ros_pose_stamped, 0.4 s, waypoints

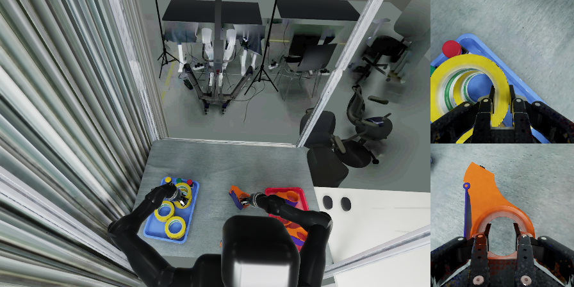R 475 -91 92, 39 35 -85, 40 -90 -19, 33. L 444 252 122, 26 -33 -91, -78 -62 1, 23. Camera -67 69 1284, 62 3 -78, 6 -100 2
right_pose: {position: {x: 0.4747, y: -0.0912, z: 0.0921}, orientation: {x: -0.946, y: -0.177, z: -0.231, w: 0.141}}
right_gripper: {position: 0.0330}
left_pose: {position: {x: 0.4438, y: 0.2525, z: 0.1217}, orientation: {x: 0.879, y: -0.425, z: 0.192, w: 0.098}}
left_gripper: {position: 0.0225}

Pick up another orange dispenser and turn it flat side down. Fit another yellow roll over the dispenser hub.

right_pose: {position: {x: 0.4722, y: -0.0924, z: 0.0901}, orientation: {x: -0.947, y: -0.174, z: -0.228, w: 0.142}}
right_gripper: {position: 0.0736}
left_pose: {position: {x: 0.4454, y: 0.2529, z: 0.1244}, orientation: {x: 0.881, y: -0.420, z: 0.196, w: 0.098}}
left_gripper: {position: 0.0000}
